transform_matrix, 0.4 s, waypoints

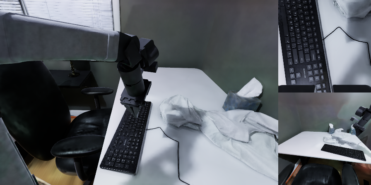R 328 -112 197, 42 -3 -91, 1 -100 4, 0. Camera -14 -252 507, 80 31 -51, 37 -93 3
matrix: 0.908 0.010 0.419 0.328 0.026 -0.999 -0.031 -0.112 0.418 0.038 -0.908 0.197; gripper: 0.000

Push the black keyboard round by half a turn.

matrix: 0.993 0.115 -0.009 0.297 0.115 -0.993 0.014 -0.183 -0.008 -0.015 -1.000 0.056
